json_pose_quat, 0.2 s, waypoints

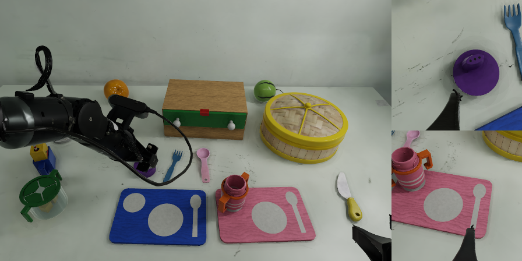R 184 -251 170, 80 21 -57, 25 -97 -1, 60. L 393 141 99, 45 -22 -87, -46 -89 -1, 79. Camera 12 19 520, 74 -1 -67, -1 -100 1
{"right": {"position": [0.184, -0.251, 0.170], "rotation": [0.062, -0.879, -0.108, -0.460], "gripper": 0.060}, "left": {"position": [0.393, 0.141, 0.099], "rotation": [0.058, 0.939, -0.228, 0.252], "gripper": 0.079}}

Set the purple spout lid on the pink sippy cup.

{"right": {"position": [0.184, -0.251, 0.169], "rotation": [0.061, -0.879, -0.109, -0.460]}, "left": {"position": [0.398, 0.156, 0.082], "rotation": [0.058, 0.941, -0.216, 0.255], "gripper": 0.080}}
